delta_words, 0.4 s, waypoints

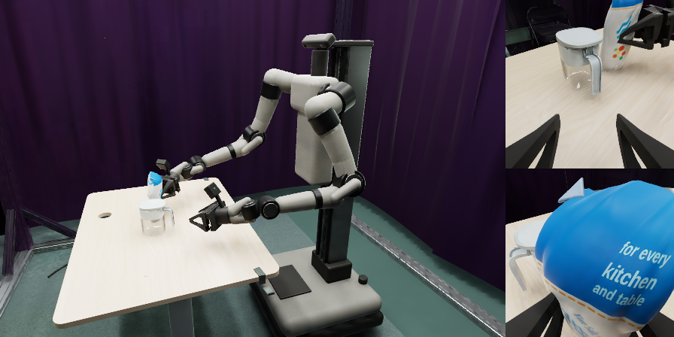R -370 520 1116, -33 22 -92, -94 1 34, 46. L -187 525 964, -89 25 38, 39 0 92, 54. Base. Camera 614, 0 34 94, 100 0 0

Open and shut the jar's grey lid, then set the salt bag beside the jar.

R left 1 down 1 near 12 tipleft 1 close 46 L right 0 tipaway 0 open 1 B500500500
